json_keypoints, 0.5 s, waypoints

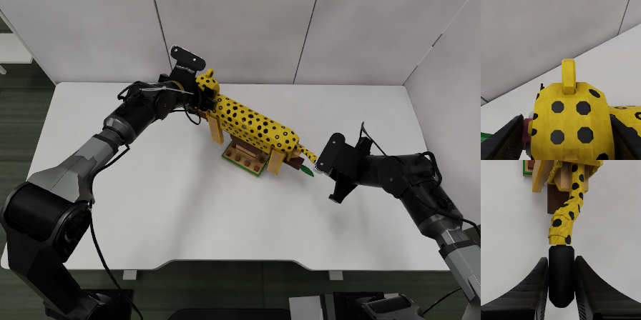R 294 -212 217, 41 25 -88, 84 -49 26, 19. L 496 94 231, 67 -32 -67, -48 -88 -6, 61. Camera 4 -2 856, 43 -1 -90, 2 -100 2
{"right": {"points": [244.4, -241.2, 322.4, 277.6, -202.1, 212.2, 310.4, -221.2, 222.3]}, "left": {"points": [416.1, 131.7, 311.7, 476.9, 57.9, 228.5, 515.7, 129.2, 233.4]}}

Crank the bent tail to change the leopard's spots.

{"right": {"points": [235.7, -237.1, 306.9, 271.0, -199.3, 197.3, 299.0, -215.3, 205.9]}, "left": {"points": [416.0, 131.8, 311.5, 486.4, 75.7, 229.6, 506.0, 111.8, 232.1]}}
